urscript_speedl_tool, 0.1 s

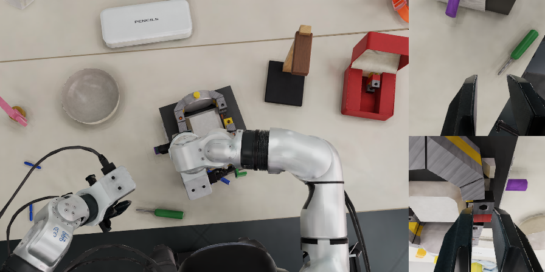R -39 840 189, -10 94 31, -95 0 -30, 16. L -153 823 87, 41 87 28, 57 0 -82, 28. Camera 938, 0 97 24, 100 0 0

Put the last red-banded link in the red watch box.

speedl(in_tool([-0.003, 0.033, 0.000, 0.02, 0.00, -0.02]), a=5) # right
rq_move(255) # right
speedl(in_tool([0.000, 0.000, 0.000, 0.00, 0.00, 0.00]), a=5) # left
rq_move(168) # left
